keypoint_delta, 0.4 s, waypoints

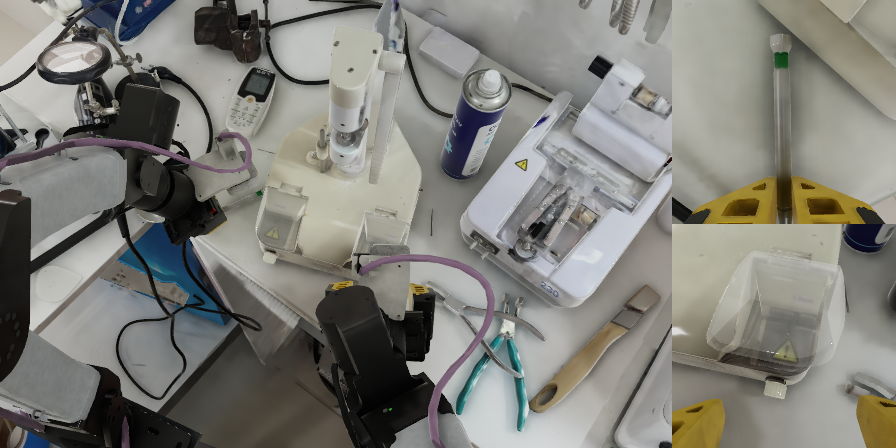R 53 752 222, 8 65 76, 100 -6 -6, 67. L -163 805 349, 36 92 18, 47 -1 -88, 7. Camera 831, 0 92 38, 100 0 0

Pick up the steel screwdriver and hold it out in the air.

R510506514538456536525465508 L482447481526486494529493479
